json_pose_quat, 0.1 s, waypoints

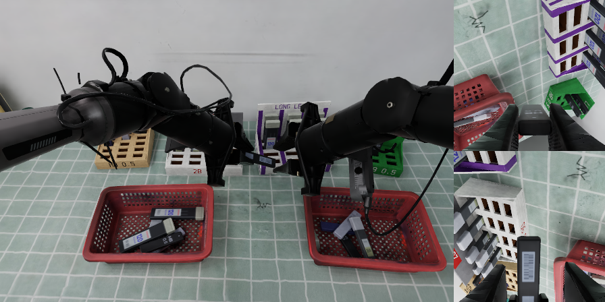R 368 -65 159, 40 46 -79, -91 8 -42, 35. L 381 -1 156, 27 -59 -76, 90 -12 41, 17. Camera 18 26 553, 68 1 -73, 0 -100 -2
{"right": {"position": [0.368, -0.065, 0.159], "rotation": [0.324, -0.677, 0.660, 0.017], "gripper": 0.035}, "left": {"position": [0.381, -0.001, 0.156], "rotation": [0.336, 0.745, 0.572, -0.075], "gripper": 0.017}}

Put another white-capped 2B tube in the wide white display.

{"right": {"position": [0.337, -0.158, 0.147], "rotation": [0.245, -0.873, 0.413, -0.083]}, "left": {"position": [0.411, 0.021, 0.185], "rotation": [0.315, 0.831, 0.459, 0.002], "gripper": 0.000}}
